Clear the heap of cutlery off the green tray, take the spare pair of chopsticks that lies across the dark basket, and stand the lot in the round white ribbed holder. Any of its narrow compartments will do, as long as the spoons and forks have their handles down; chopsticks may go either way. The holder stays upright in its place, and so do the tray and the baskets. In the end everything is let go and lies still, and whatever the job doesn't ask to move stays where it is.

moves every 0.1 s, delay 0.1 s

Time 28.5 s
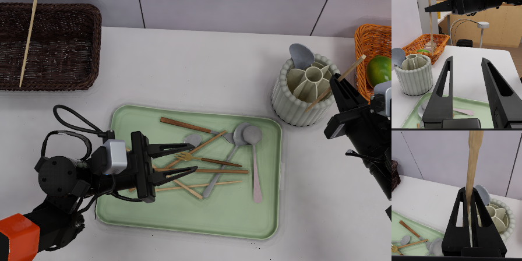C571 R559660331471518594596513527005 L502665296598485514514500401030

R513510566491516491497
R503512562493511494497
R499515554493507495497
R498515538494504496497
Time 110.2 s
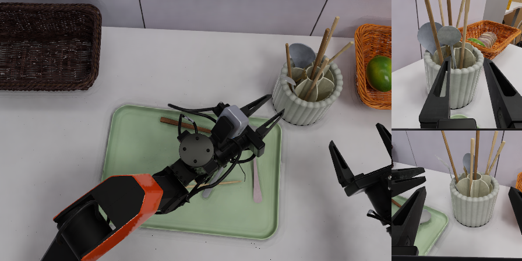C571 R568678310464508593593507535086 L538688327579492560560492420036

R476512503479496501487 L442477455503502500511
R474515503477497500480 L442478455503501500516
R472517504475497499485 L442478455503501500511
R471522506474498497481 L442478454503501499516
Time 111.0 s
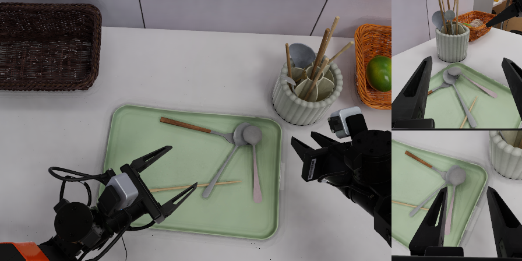C571 R549691313462564567593527526039 L494680296582496557556497418077

R473538506472502487492 L443476458503497498511
R475540507474503485492 L451477463504497498511
R476541506476503484495 L456478466505496497507
R478540505478502484500 L468480474505497497505
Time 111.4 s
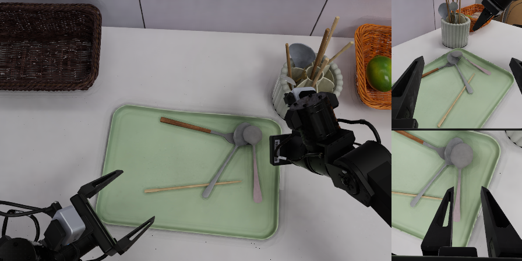C571 R540702315476588541597520514027 L476678284581500559559496419093

R481539504480502484500 L479481482506497496500
R486534504485502487500 L489488491504498498500
R488530503488501489500 L496495495
R492522502492501492500 L498497499
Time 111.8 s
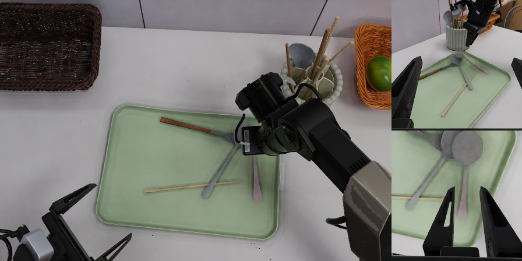C571 R534712316493598520600505508026 L469673278579495561561498421096

R493517502495501495500
R497511500496501497500
R499506500
R499503500
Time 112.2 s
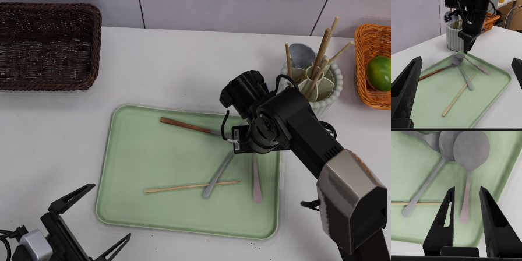C571 R532717317499599514600500506026 L469673278579495561561498421096

hold
hold
hold
hold
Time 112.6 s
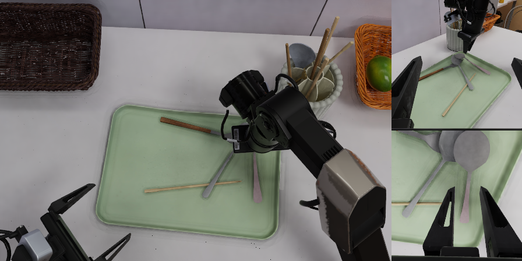C571 R532716317499599514600500506026 L469673278579495561561498421096

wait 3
R501507499
R502514498
R504519497500501500500
R504519498501502500500
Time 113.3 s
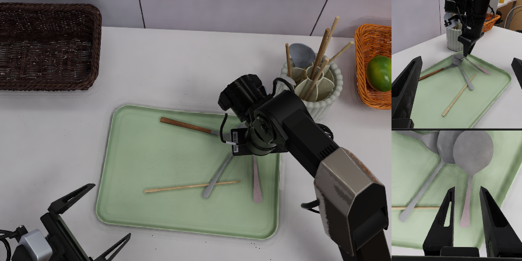C571 R532721316500599513600500506026 L469673278579495561561498421096

R504515499
R503513501
R502512502
R501512503
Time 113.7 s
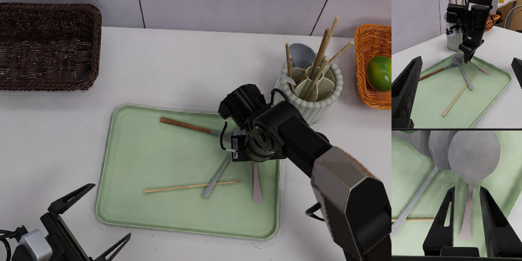C571 R533728315500599513600499505026 L469673278579495561561498421096

R501507503500501500475
R502502502500501500475
R502500502501501500489
R502500502
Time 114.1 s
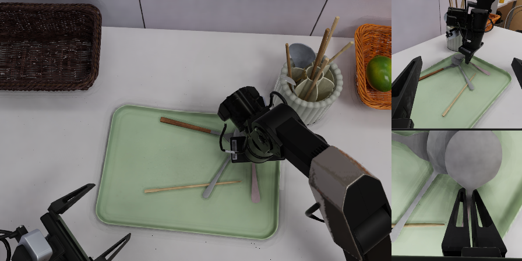C571 R532730316500599513600500505005 L469673278579495561561498421096

R501500502
R501500502
R501500502
hold
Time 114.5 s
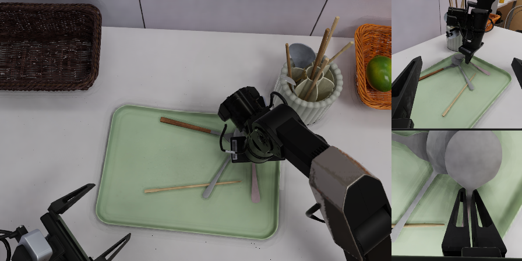C571 R533730316500599514600500504005 L469673278579495561561498421096

hold
hold
R501486499
R501471498
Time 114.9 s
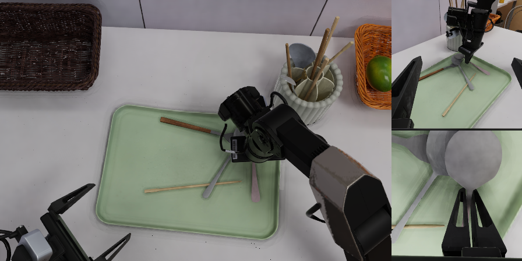C571 R533730316500599514600499504005 L469673278579495561561498421096

R504451499503499502497
R507437500507498504497
R518437506515498507497
R526442511522498509497
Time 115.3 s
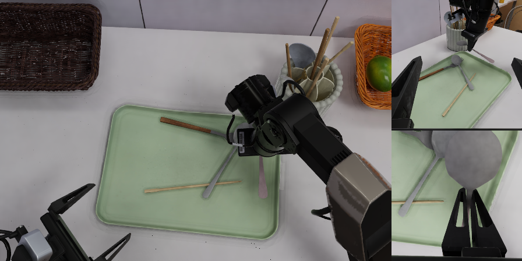C571 R535713316498598520600501505005 L469673278579495561561498421096

R534448511526500509497
R535450511529501509497
R537451510530502508497
R538451510531503506497
